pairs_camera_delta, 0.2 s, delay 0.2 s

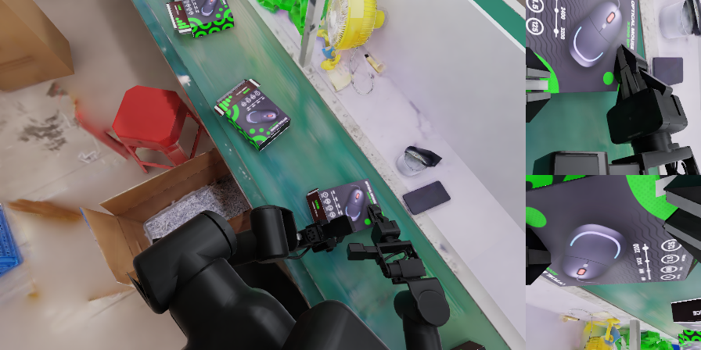R 352 110 856, -7 -66 75, -5 -75 -66, 0. L 232 180 821, 70 7 71, 26 90 -34, 14. Camera 920, 0 -30 -95

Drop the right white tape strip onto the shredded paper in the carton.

R: position x=+0 y=+4 z=+5 rotation rx=-0.9 ry=+0.1 rz=+0.2 | L: position x=-20 y=+4 z=+5 rotation rx=+0.1 ry=-0.6 rz=+0.2 grip=+12
